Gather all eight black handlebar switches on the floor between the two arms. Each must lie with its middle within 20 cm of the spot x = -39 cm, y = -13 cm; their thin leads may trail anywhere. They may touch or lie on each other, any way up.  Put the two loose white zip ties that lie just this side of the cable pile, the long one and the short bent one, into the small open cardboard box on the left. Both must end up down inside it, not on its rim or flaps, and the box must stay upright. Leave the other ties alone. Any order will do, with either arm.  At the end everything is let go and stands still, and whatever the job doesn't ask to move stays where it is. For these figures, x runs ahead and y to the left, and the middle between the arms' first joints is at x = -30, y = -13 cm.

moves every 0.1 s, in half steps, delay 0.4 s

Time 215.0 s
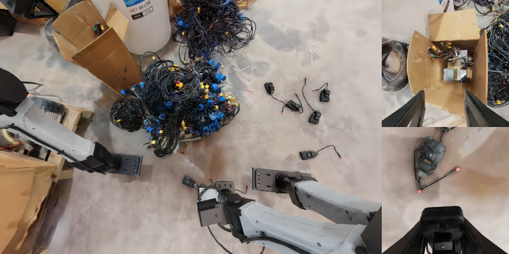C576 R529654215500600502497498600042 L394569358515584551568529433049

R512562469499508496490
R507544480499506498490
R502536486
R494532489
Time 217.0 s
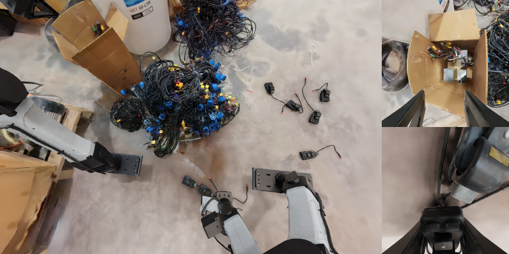C576 R532681202502600504501496600042 L394569358515584551568529433049

hold
hold
hold
hold
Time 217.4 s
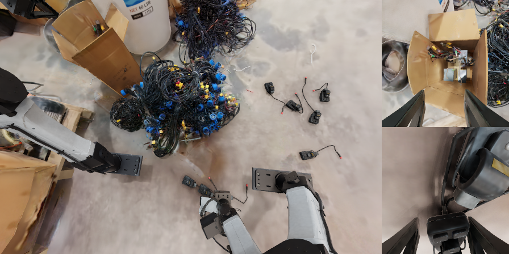C576 R531681202501600503501497600058 L394569358515584551568529433049

hold
hold
hold
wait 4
R498474501
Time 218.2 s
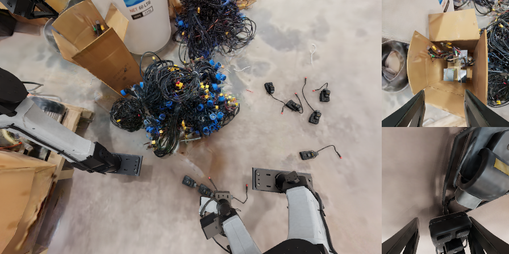C576 R531681201501600502501498600058 L394569358515584551568529433049

R498446501
R494412515498508504500
R482390523496516511500
R493410550497528510500
R502438566499534508500
R513468580501538502500
R516480585503542500500
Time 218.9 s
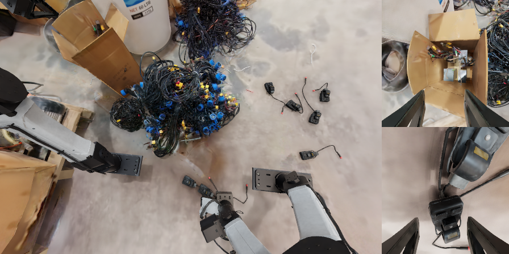C576 R532672203504600503503497600058 L394569358515584551568529433049

R515488586501542502500
R515490586501542502500
R516492585501542502500
R515494584501540502500
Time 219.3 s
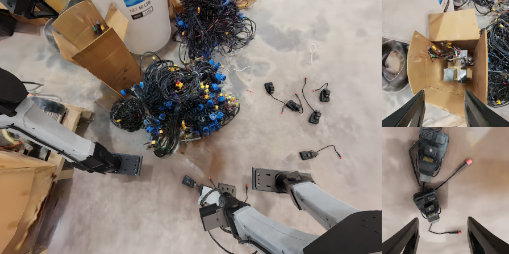C576 R531663215502600502525498597058 L394569358515584551568529433049

R519494583502538503500
R521494582502536503500
R527494580501536502500
R527494580503536500500
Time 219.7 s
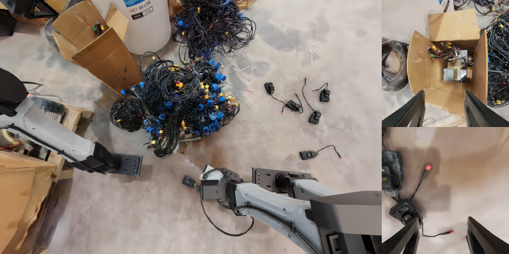C576 R532662229503600501550498587058 L394569358515584551568529433049

R533494578503536500500
R536494575504536502500
R542494573504536502500
R548494571504536502500
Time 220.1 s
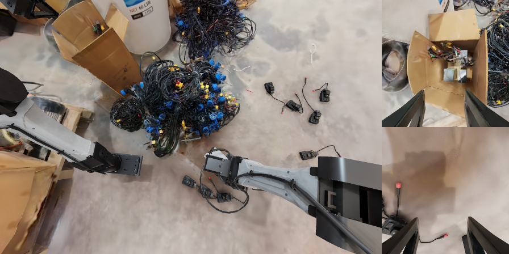C576 R535662241504600500567498574058 L394569358515584551568529433049

R555494567503536500500
R558494561503536500500
R562494556503536500500
R565494554504536499500
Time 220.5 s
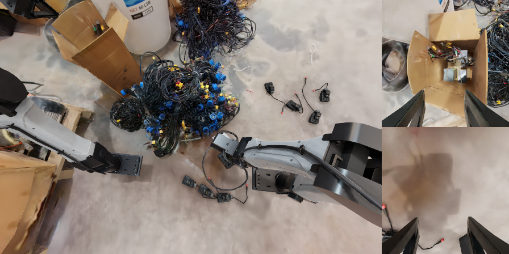C576 R542662255503600499585498553058 L394569358515584551568529433049

R570494547504538499500
R572494543504538499500
R577494537504538499500
R581494532504536499500
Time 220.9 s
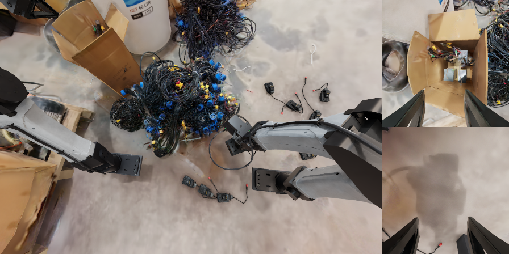C576 R551662265503600498595498531058 L394569358515584551568529433049

R584494525504536499505
R583494518503536498505
R584494512503536498500
R586494508503536498500
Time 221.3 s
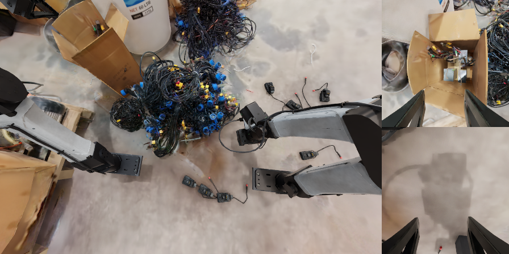C576 R563662273502600497600498506058 L394569358515584551568529433049

R586494501503536498500
R585494497503536498500
R584494489503536498500
R585494484503536498500
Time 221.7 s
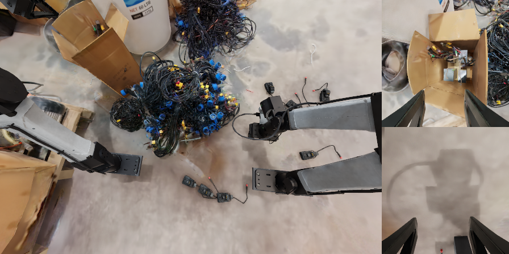C576 R574662276501600497599498485063 L394569358515584551568529433049

R583492478502536496500
R580492473502536496500
R579492469502536496500
R579492466502536496500
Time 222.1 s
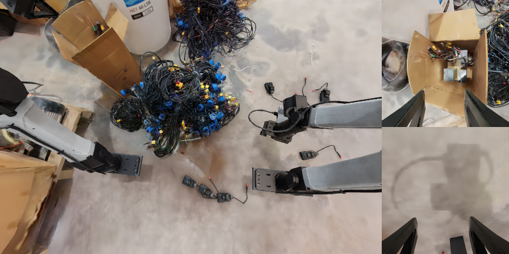C576 R590662275500600497591498459063 L394569358515584551568529433049

R579494466502536496500
R578494467504536495500
R579496469504536495500
R582498469501536494500
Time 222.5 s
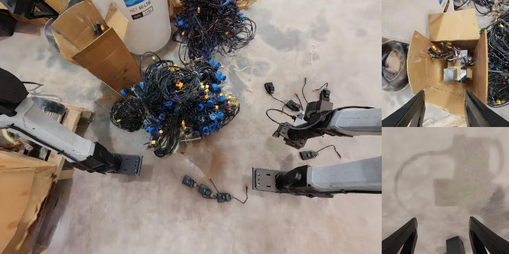C576 R601662272499600497580499440063 L394569358515584551568529433049

R580506467499536496500
R578512464499536498500
R576516461499536498500
R572516466498534497500
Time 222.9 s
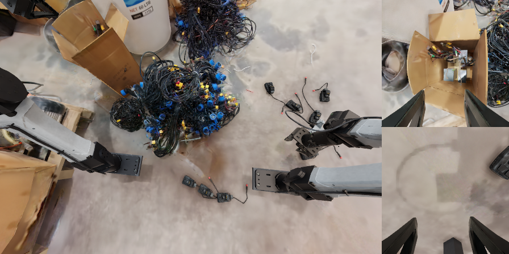C576 R614662265499600498564499423063 L394569358515584551568529433049

R553510478499524496500
R547508483499522496500
R545506484499520496500
R544508482499522496500
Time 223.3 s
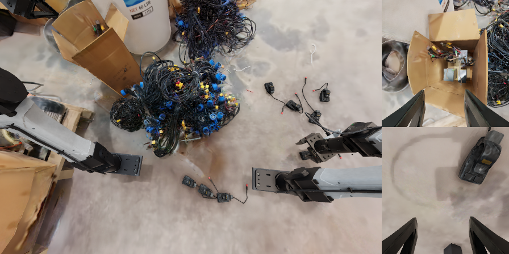C576 R627665259498600497543499410063 L394569358515584551568529433049

R538506484499520496500
R526504488499514496500
R526502491499512496500
R524502489499512496500
